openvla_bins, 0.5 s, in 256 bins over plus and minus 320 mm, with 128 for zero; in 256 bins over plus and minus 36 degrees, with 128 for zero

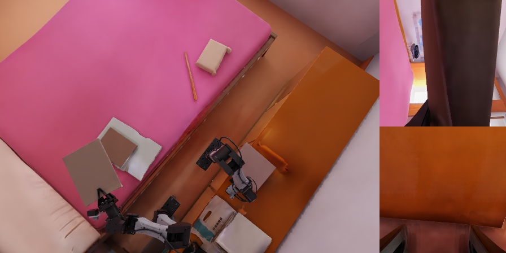R 310 343 1339, 17 12 98, -75 -63 20, 55. L -435 315 1035, -54 -83 12, 1 -15 -99, 21. Camera 1728, 0 -19 -98

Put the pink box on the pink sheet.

143 113 131 158 151 116 140 128 128 128 128 128 128 0
